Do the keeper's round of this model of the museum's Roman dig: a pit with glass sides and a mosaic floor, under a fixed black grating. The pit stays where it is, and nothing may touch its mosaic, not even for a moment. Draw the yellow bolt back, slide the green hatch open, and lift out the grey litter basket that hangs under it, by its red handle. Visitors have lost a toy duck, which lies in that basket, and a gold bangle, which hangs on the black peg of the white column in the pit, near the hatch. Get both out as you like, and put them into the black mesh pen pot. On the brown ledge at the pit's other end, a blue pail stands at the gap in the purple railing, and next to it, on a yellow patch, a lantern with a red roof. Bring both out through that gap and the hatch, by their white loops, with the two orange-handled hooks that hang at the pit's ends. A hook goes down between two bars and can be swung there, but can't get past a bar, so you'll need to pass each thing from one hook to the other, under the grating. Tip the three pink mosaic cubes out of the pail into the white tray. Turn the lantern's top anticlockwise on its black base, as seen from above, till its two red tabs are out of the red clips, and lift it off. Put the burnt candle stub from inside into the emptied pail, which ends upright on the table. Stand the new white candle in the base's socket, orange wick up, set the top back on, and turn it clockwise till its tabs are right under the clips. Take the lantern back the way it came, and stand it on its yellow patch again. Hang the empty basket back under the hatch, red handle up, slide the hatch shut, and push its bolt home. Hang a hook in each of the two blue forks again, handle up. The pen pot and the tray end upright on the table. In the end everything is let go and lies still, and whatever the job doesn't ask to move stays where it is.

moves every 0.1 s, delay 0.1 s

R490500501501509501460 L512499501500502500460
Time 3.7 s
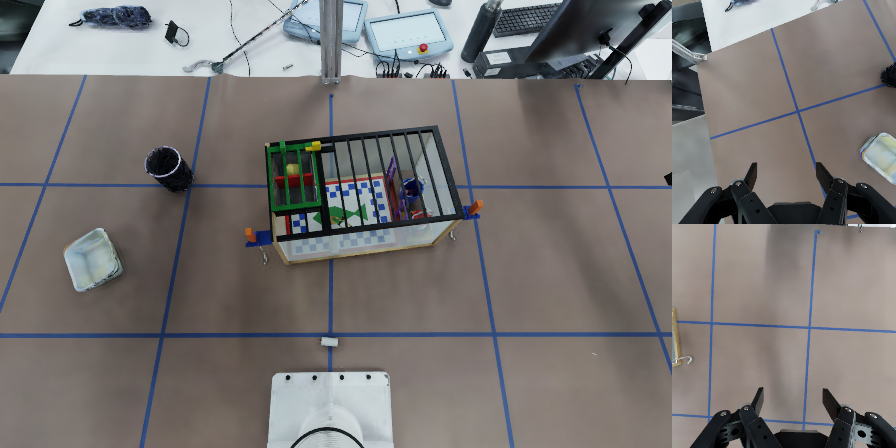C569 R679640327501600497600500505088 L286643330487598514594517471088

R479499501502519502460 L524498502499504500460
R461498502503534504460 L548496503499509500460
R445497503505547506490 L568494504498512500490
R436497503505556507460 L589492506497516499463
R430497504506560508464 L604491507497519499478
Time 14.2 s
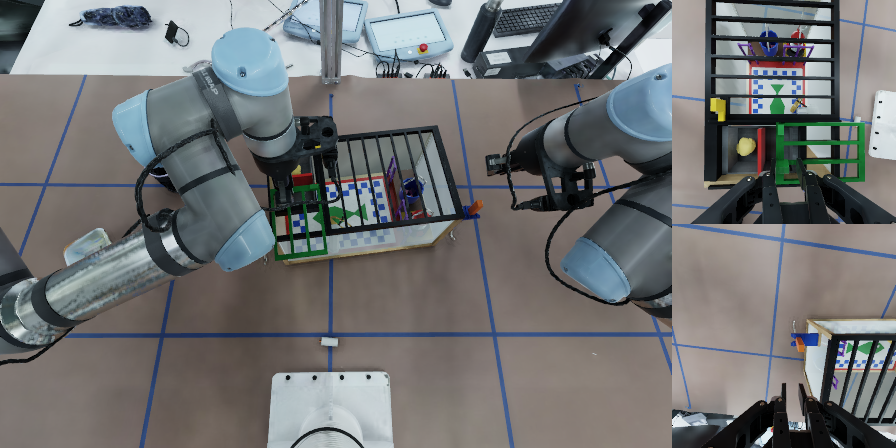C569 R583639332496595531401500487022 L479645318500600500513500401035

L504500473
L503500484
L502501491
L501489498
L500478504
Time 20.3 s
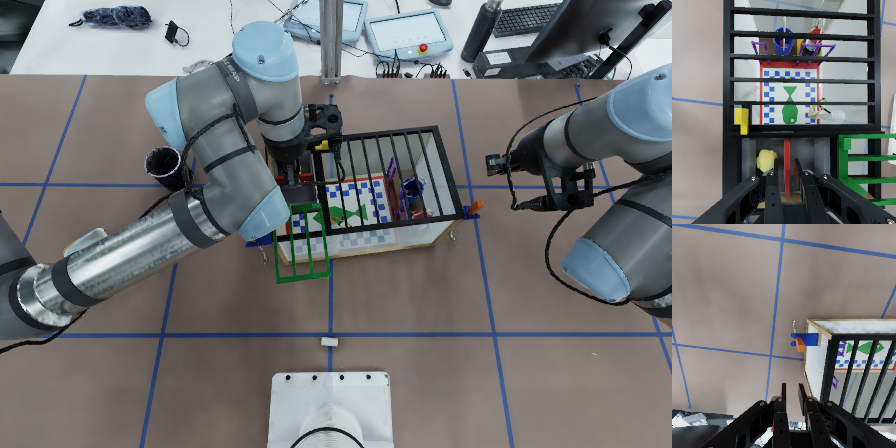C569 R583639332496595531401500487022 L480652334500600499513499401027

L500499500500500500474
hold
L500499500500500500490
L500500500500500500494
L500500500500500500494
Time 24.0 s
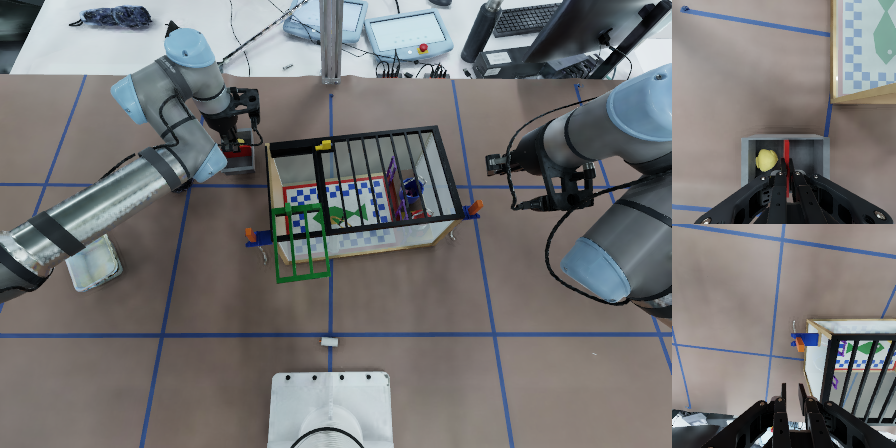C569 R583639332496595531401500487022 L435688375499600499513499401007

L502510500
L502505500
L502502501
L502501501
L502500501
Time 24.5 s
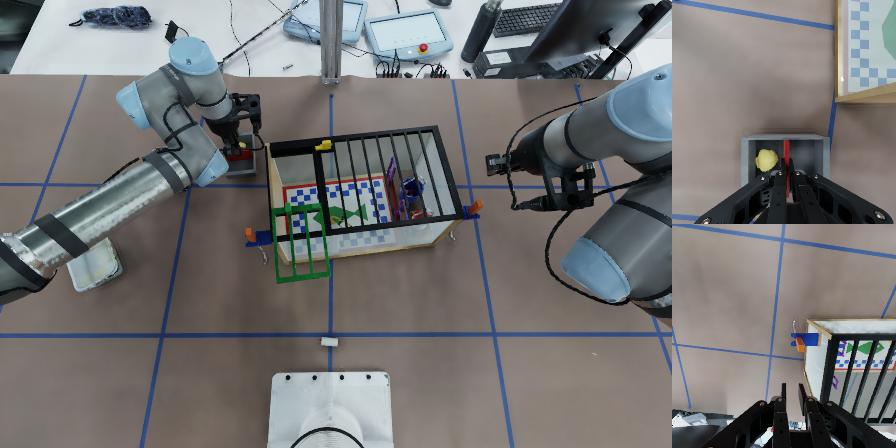C569 R583639332496595531401500487022 L435691375499600499513499401007

L502499501
L502499501
L502499500
L502499500
L502499500
L502499500
L502499501
L502499501
L502499501
L502499501
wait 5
L499500499500500500514
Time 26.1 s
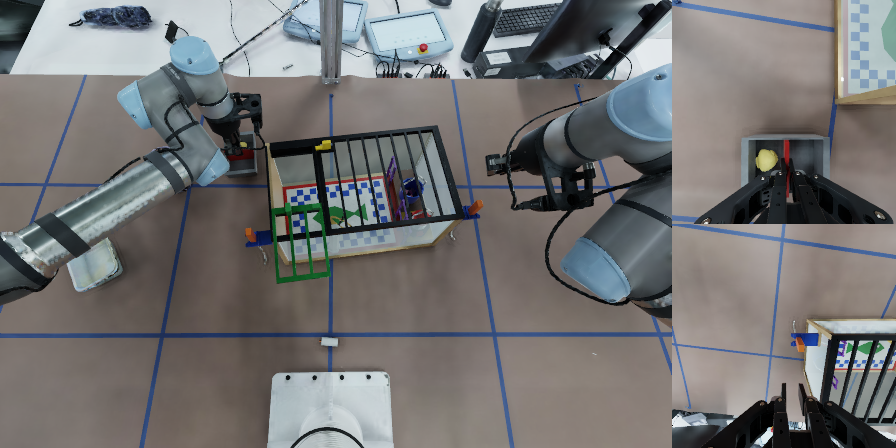C569 R583639332496595531401500487022 L435691375500600499513499401007

L499500499500500500514
L499500499500500500514
L499500499500500500514
L499501499
hold
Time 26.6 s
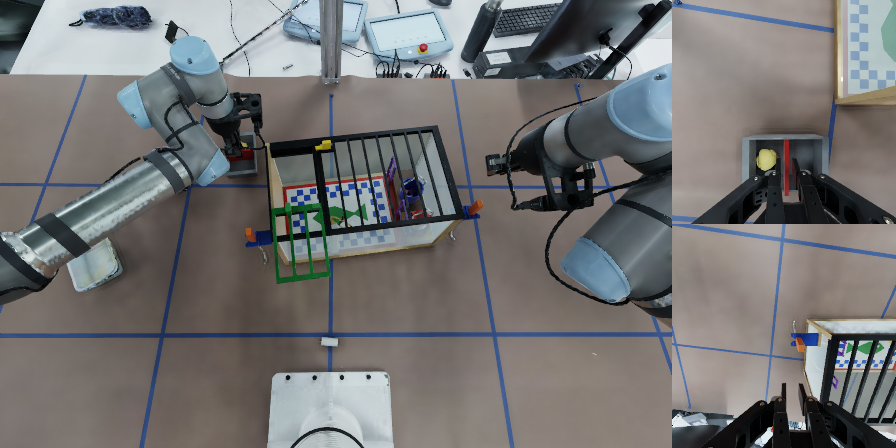C569 R583639332496595531401500487022 L435691375500600500513500401021

hold
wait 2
L500488500500500500527
L500475500500500500527
L500470501500495500527
L499469503501490500526
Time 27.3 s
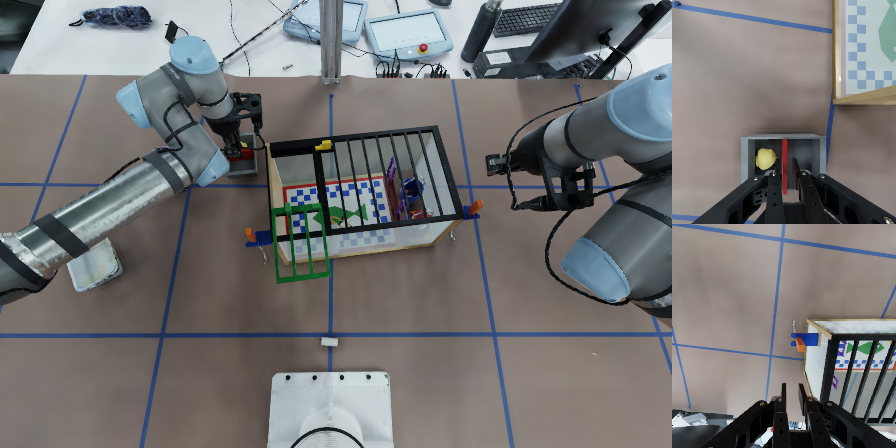C569 R583639332496595531401500487022 L436688375500600499513499401037

L498477505501474500511
L498485507501459500500
L498491509500442500500
L498493510500430500500
L499494511500423500500
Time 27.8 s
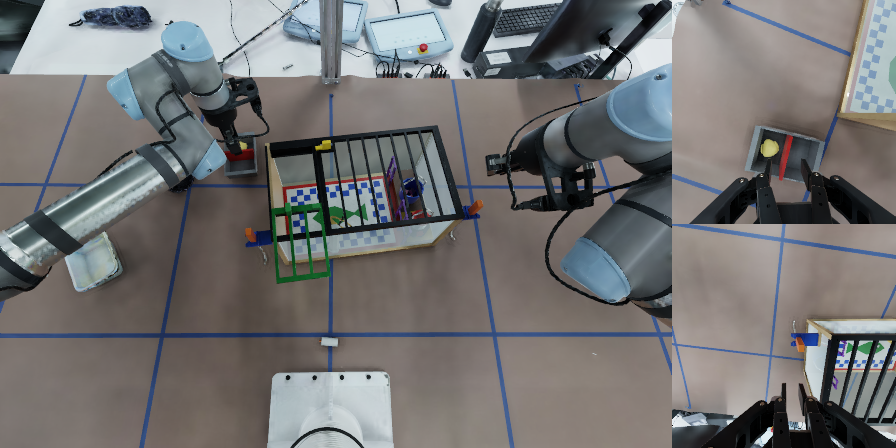C569 R583639332496595531401500487022 L435683376500600500549500413048

L499494512500420500500
L499494512501419500500
L499494512501419500500
L499495511501428500500
L499495510501438500500
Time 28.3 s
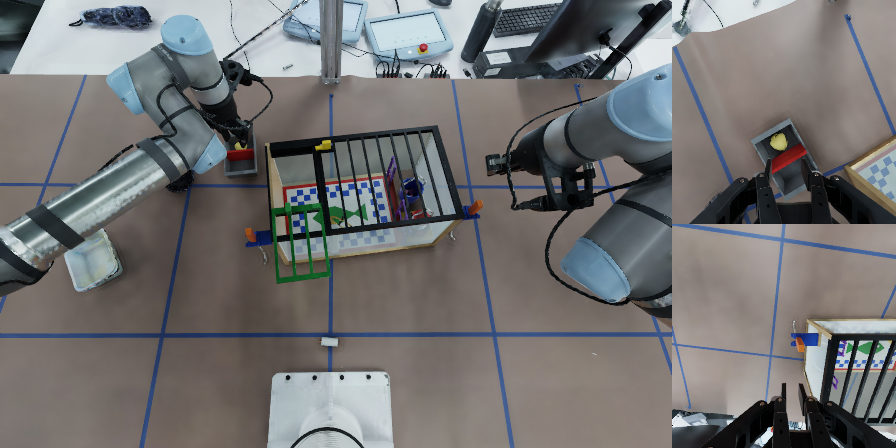C569 R583639332496595531401500487022 L435682378500600500595500469048

L499496508500457500500
L499496506500473500500
L499497504500485500500
L500497503500493500500
L500497503500497500500
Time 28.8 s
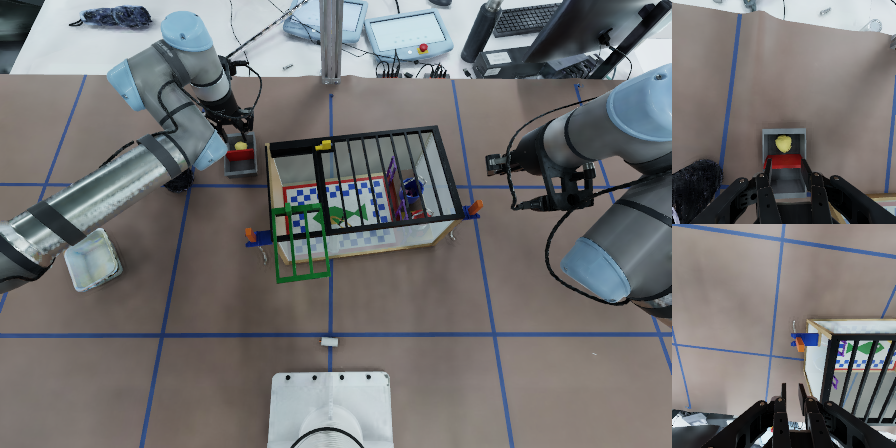C569 R583639332496595531401500487022 L435682380500600500599500512048

L500498502
L499498502
L499498502
L499498502
L499498502
L499498502
L500498502
L500499501
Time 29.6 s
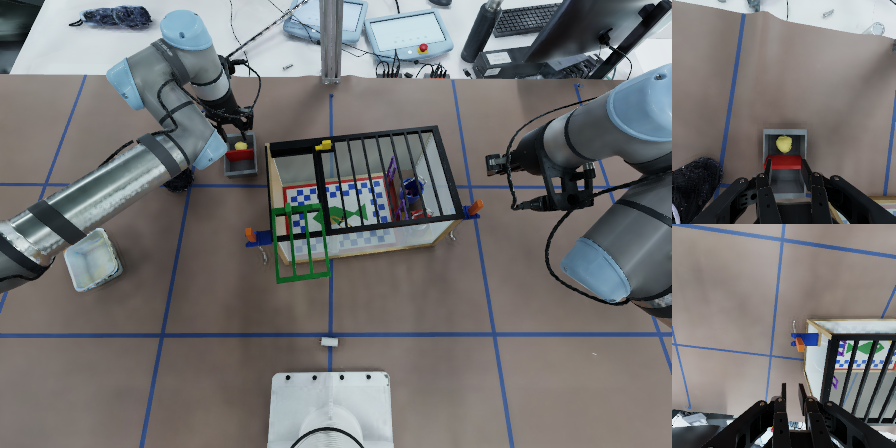C569 R583639332496595531401500487022 L435681380500600500599500514048

hold
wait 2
L499511507
L498521514
L498528513
L499533510
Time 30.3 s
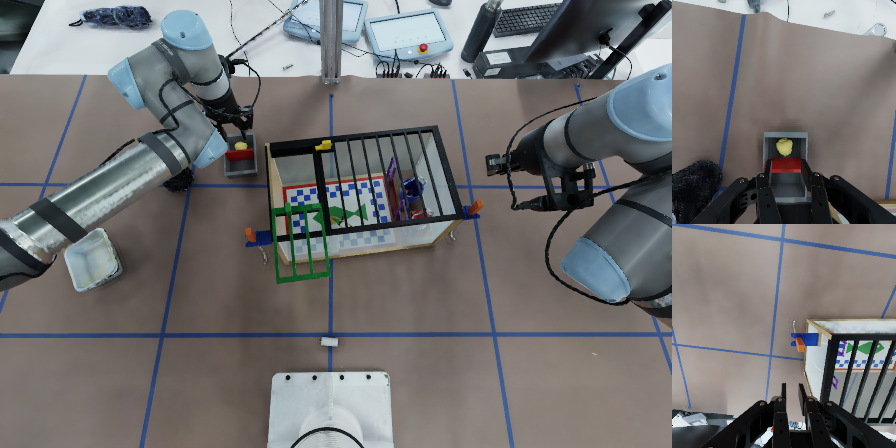C569 R583639332496595531401500487022 L434683382500600500599501514048

L500539505
L502545501
L502537499
L502527498
L502517498
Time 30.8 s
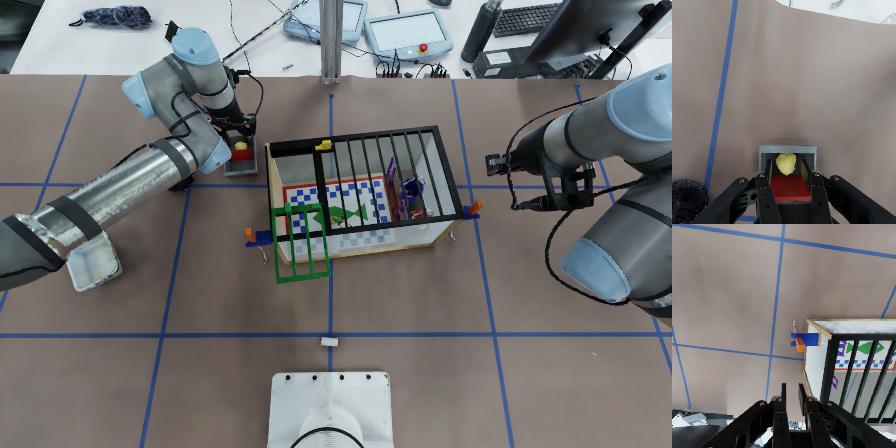C569 R583639332496595531401500487022 L434695384500600500599500514048

L502510498
L502505498
L502503498
L502502498
L502502498
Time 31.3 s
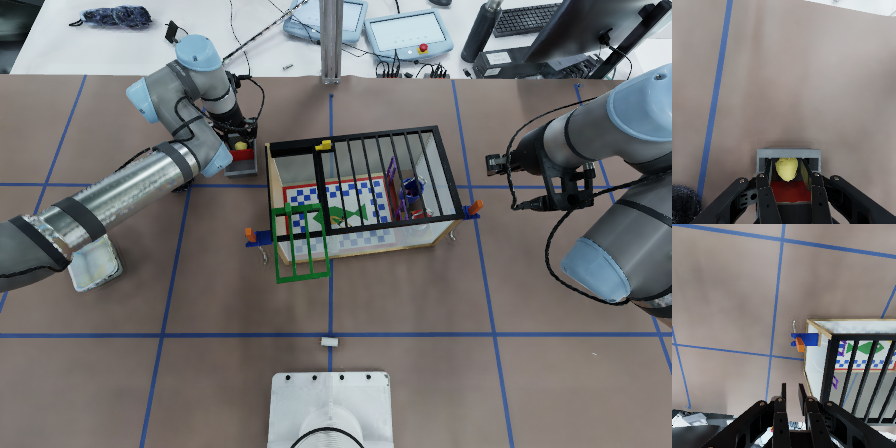C569 R583639332496595531401500487022 L434697384500600500599500514048

L502502498
L502502498
L502501499
hold
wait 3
L500500500500500500460
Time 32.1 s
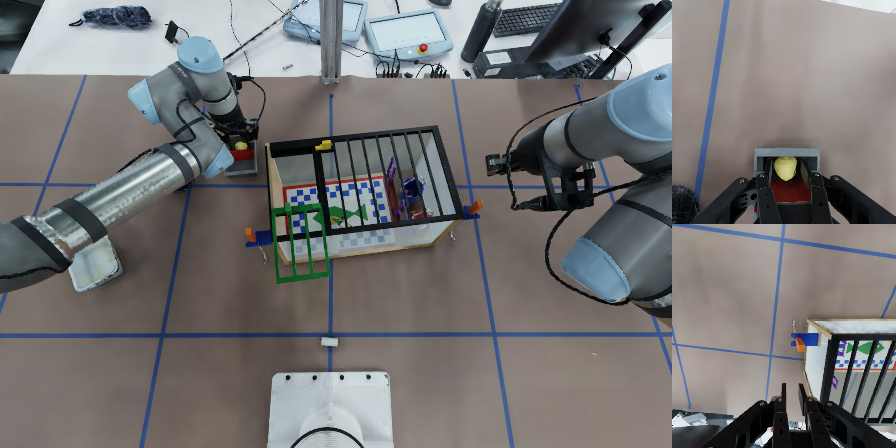C569 R583639332496595531401500487022 L434697384500600500599500514048

L499500500500500500460
L499500500500500500460
hold
L499500500500500500468
L499500500500500500468
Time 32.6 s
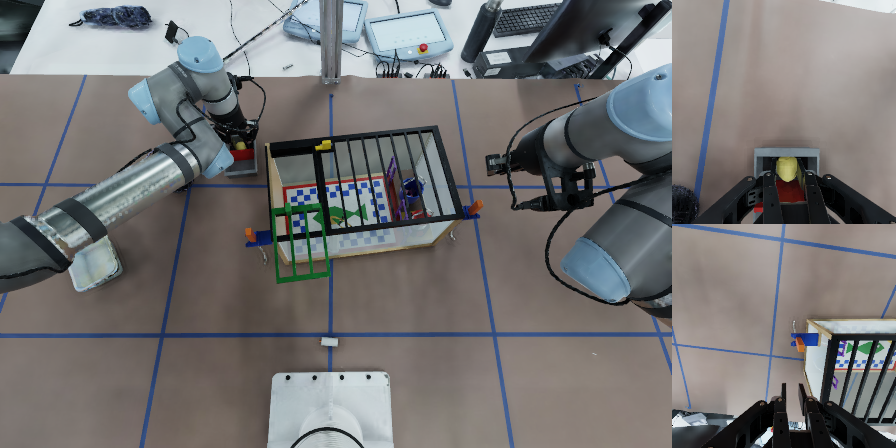C569 R583639332496595531401500487022 L434697384500600500599500514033

L499488500500500500468
L499477500
L499454500
L499435501
L496425499
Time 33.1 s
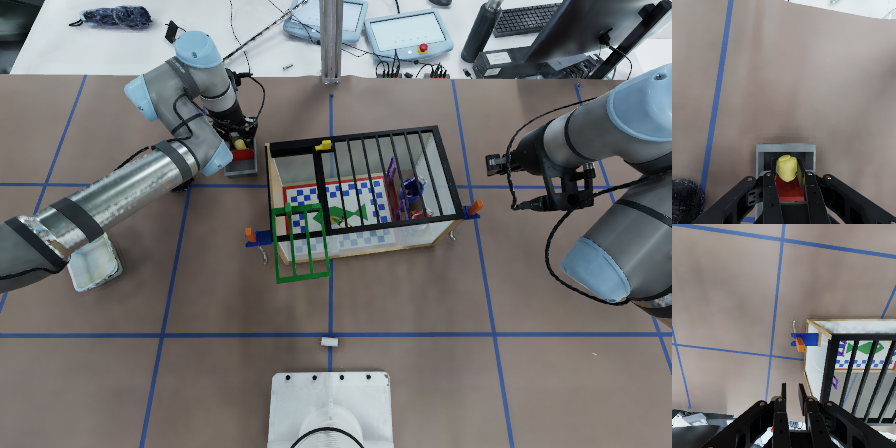C569 R583639332496595531401500487022 L434690384500600500599500514033

L492421496
L482431489
L473441482
L458459472
L447473464
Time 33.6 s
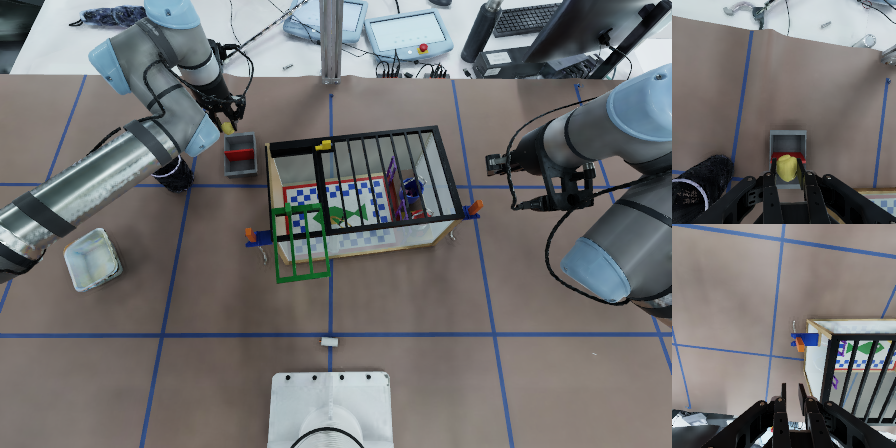C569 R583639332496595531401500487022 L431671381500600500599500514033

L433486454
L422494446
L417499442
L415501441
L426501448
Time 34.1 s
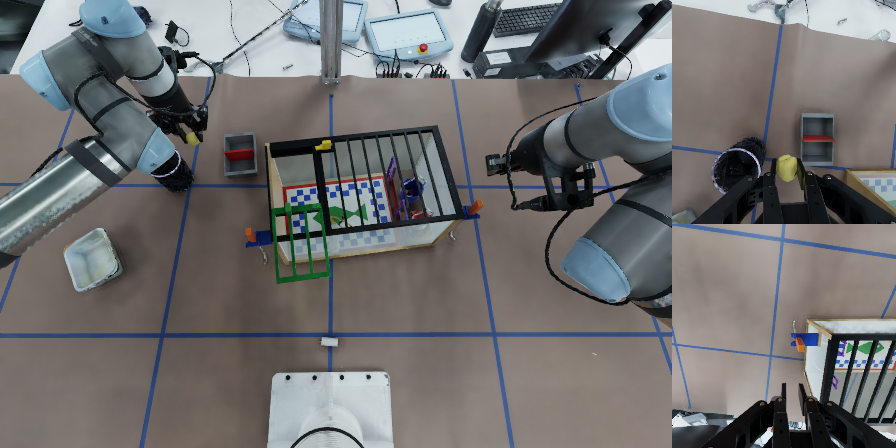C569 R583639332496595531401500487022 L411667368500600500599500514033

L437501456
L457500470
L473499482
L486499490
L493499496
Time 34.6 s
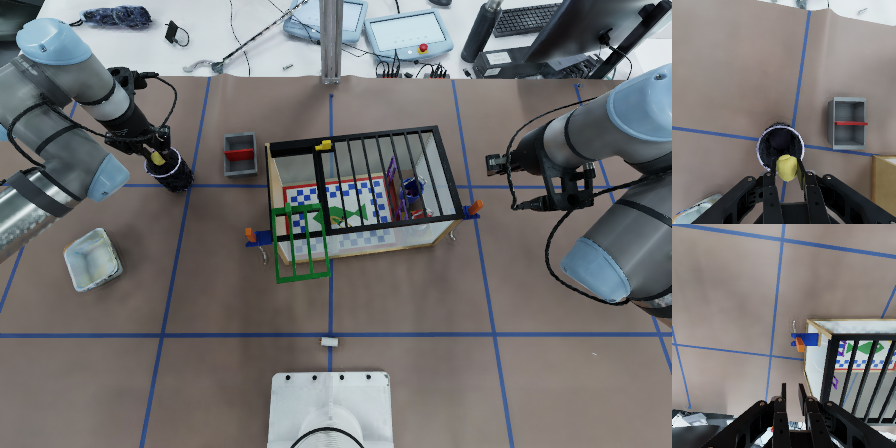C569 R583639332496595531401500487022 L394668356500600500599501514033

L497499499
hold
L501499502
L502499502
L502499502
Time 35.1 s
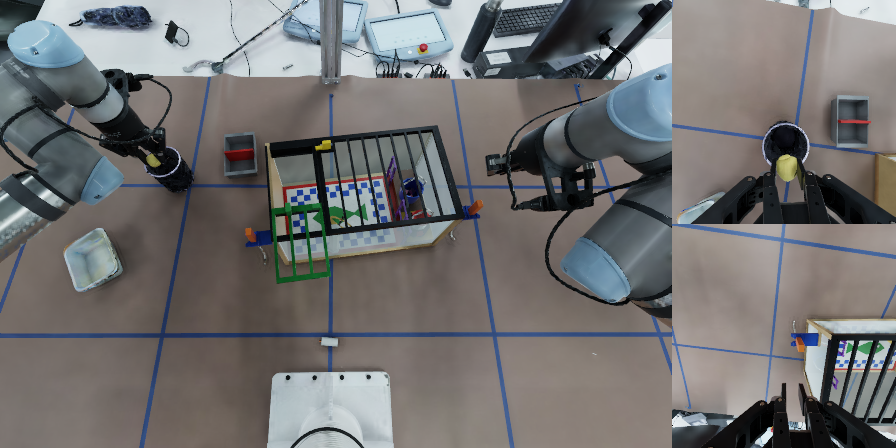C569 R583639332496595531401500487022 L393667355500600500599500514033

L502499502
L502500502
L502500501
L502500501
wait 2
L499508507
L497516514
L497522514
L498525511
L499531507
L500537503
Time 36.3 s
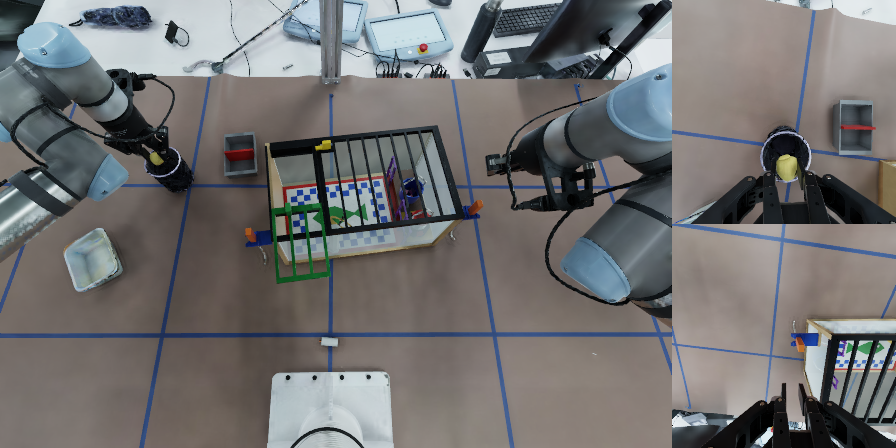C569 R583639332496595531401500487022 L392671358500600500599500514033

L501540501
L501542500
L501533499
L501523499
L501514499
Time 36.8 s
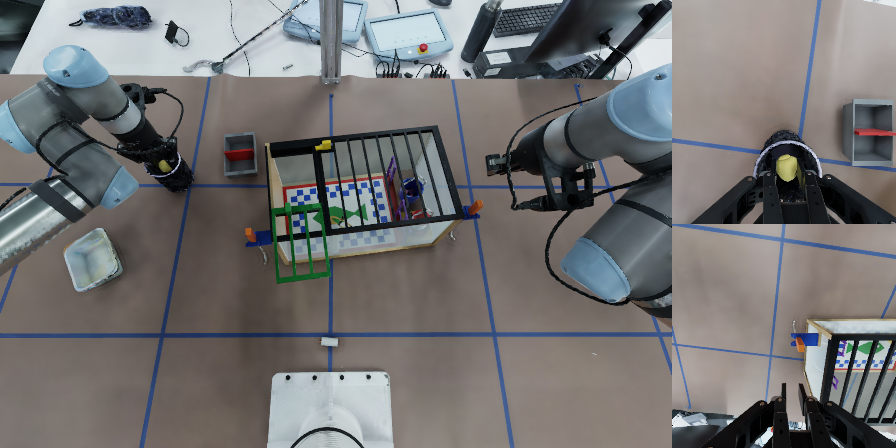C569 R583639332496595531401500487022 L392682359500600500599500514033

L501508499
L501504499
hold
hold
L500498500
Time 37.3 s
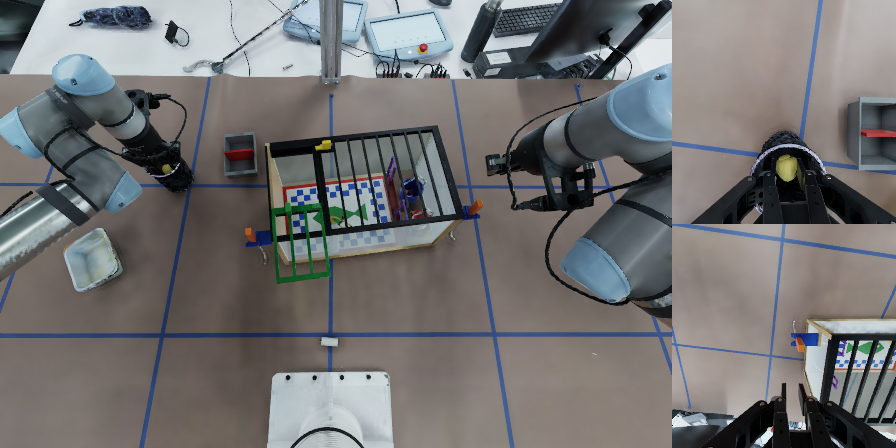C569 R583639332496595531401500487022 L392685358500600500599500514033

L500497500
L500497500
L500497500
L500498501
L500498501
L500498501
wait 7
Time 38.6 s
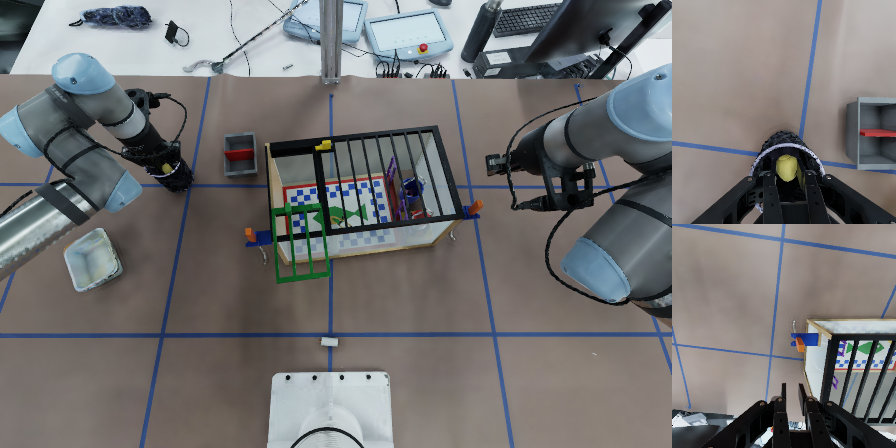C569 R583639332496595531401500487022 L392685359500600500599500514033

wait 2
L500501499500500500514
L500501499500500500506
L500501499500500500506
L500501500500500500506
L499501499
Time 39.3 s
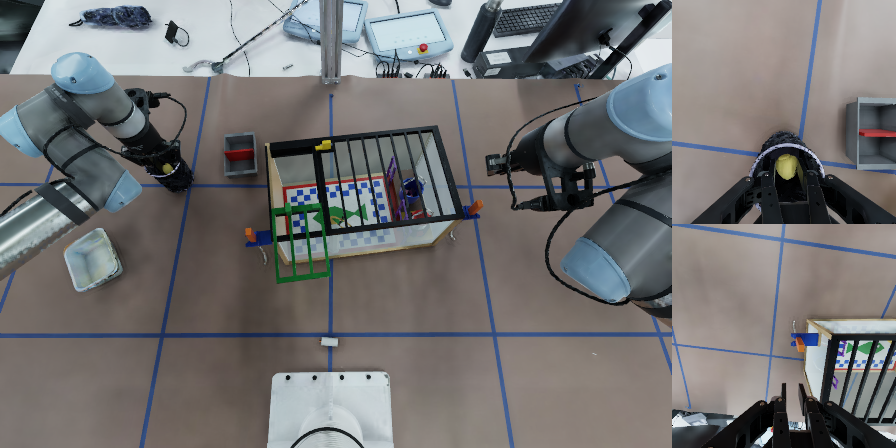C569 R583639332496595531401500487022 L392685359500600500599500514040

hold
hold
hold
hold
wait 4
L501488500501500500483
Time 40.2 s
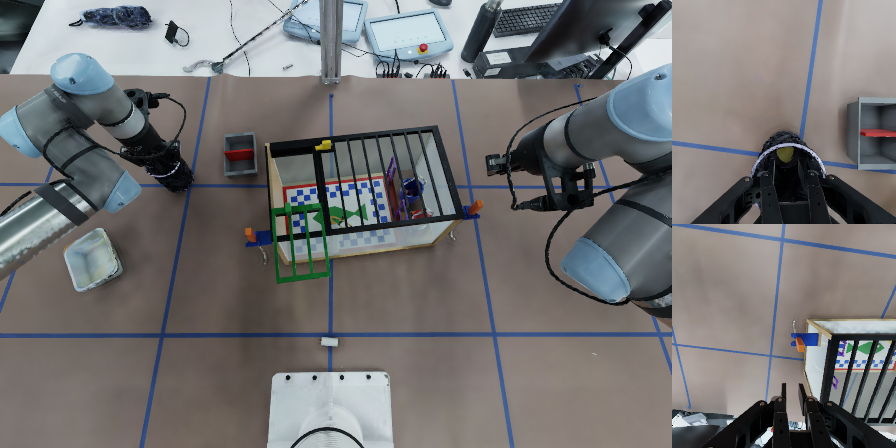C569 R583639332496595531401500487022 L392685358500600500599500514039

L501477500501500500483
L500454500502500500483
L499433502503500500490
L500416500504500500500
L501404499505500501500
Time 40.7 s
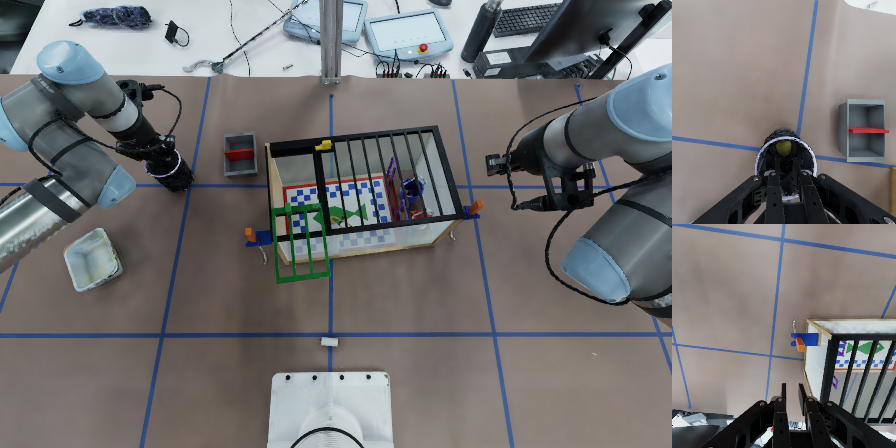C569 R583639332496595531401500487022 L393673358500600502599500514022

L510408491505500501500
L517415485505500501500
L530432473505500501500
L541446464505500501500
L555465453505499501500
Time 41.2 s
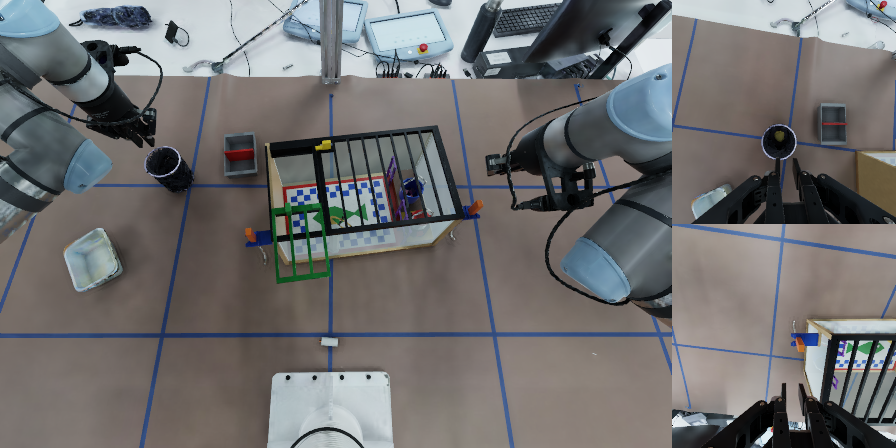C569 R583639332496595531401500487022 L398648354499600507599500514022

L568480442504499500500
L576490436504499500500
L580496432504500500500
L582498430504500500500
L584499429504500500500
